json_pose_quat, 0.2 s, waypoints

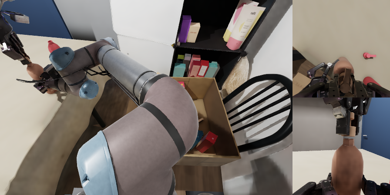R 504 499 96, 37 91 -17, 93 -38 0, 57. L 507 499 198, -2 1 -100, 90 44 -2, 26. Camera 72 -12 559, 57 3 -82, 2 -100 -2
{"right": {"position": [0.504, 0.499, 0.096], "rotation": [0.359, -0.637, -0.426, -0.533], "gripper": 0.057}, "left": {"position": [0.507, 0.499, 0.198], "rotation": [0.012, -0.528, -0.849, 0.002], "gripper": 0.026}}

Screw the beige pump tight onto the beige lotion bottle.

{"right": {"gripper": 0.016}, "left": {"position": [0.508, 0.500, 0.194], "rotation": [0.014, -0.528, -0.849, 0.002], "gripper": 0.000}}
